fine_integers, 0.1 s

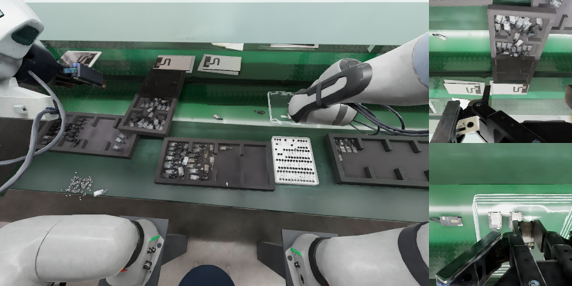R 558 -304 61, 29 3 -96, -3 100 2, 21. L 350 366 400, 51 -1 -86, 0 100 -2, 88. Camera 43 10 704, 47 7 -88, 8 -100 -3
55839,-30417,6132,-447,28474,315,2138,34991,36559,40048,-106,26048,-223,8785

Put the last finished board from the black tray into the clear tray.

58113,-28614,5413,-131,28119,-47,0,34990,36556,40049,-105,26048,-223,8793
